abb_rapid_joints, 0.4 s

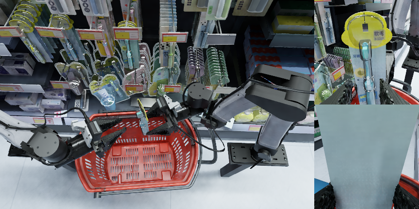R joints 65 103 28 70 -48 1, 48 6 557, -40 92 -8, 92 39 -7, 57. L joints -113 66 17 49 -55 1, 14 79 631, 52 -85 -2, -85 -52 -2, 31. Camera -206 -25 1222, 45 0 -90, 3 -100 2
T_ROB_R: MoveAbsJ [65.3,103.5,28.3,69.9,-48.3,0.5], vmax, fine, tool0;
T_ROB_R: g_MoveTo 57.3;
T_ROB_L: MoveAbsJ [-112.6,66.4,16.6,48.7,-55.0,0.6], vmax, fine, tool0;
T_ROB_L: g_MoveTo 31.2;

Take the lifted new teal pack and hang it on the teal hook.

T_ROB_R: MoveAbsJ [64.6,100.3,26.9,75.1,-49.8,2.5], vmax, fine, tool0;
T_ROB_R: g_MoveTo 51.7;
T_ROB_L: MoveAbsJ [-113.6,66.9,16.6,51.6,-54.8,2.0], vmax, fine, tool0;
T_ROB_L: g_MoveTo 31.5;
